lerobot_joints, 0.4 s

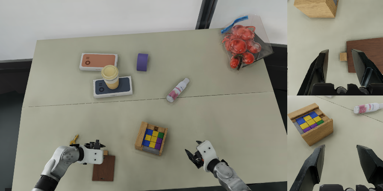R joints 5 -106 19 -28 85 -5 8, 279 -170 124, 68 53 -51, 61 -79 0, 50. L joints -21 87 -26 -8 -27 -10 -55, 258 171 93, 24 -61 -76, -94 5 -34, 36. Camera 48 -8 1058, 43 3 -90, 3 -100 -2
{"right_j1.pos": 5.4, "right_j2.pos": -105.9, "right_j3.pos": 19.2, "right_j4.pos": -27.8, "right_j5.pos": 85.0, "right_j6.pos": -4.5, "right_j7.pos": 8.1, "right_grip.pos": 61, "left_j1.pos": -20.9, "left_j2.pos": 86.8, "left_j3.pos": -25.7, "left_j4.pos": -7.9, "left_j5.pos": -27.0, "left_j6.pos": -10.1, "left_j7.pos": -54.5, "left_grip.pos": 44}

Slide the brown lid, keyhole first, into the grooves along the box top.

{"right_j1.pos": 5.5, "right_j2.pos": -105.8, "right_j3.pos": 19.2, "right_j4.pos": -27.1, "right_j5.pos": 85.6, "right_j6.pos": -4.1, "right_j7.pos": 8.5, "right_grip.pos": 62, "left_j1.pos": -34.0, "left_j2.pos": 78.6, "left_j3.pos": -30.3, "left_j4.pos": 1.9, "left_j5.pos": -12.9, "left_j6.pos": -22.4, "left_j7.pos": -67.9, "left_grip.pos": 45}
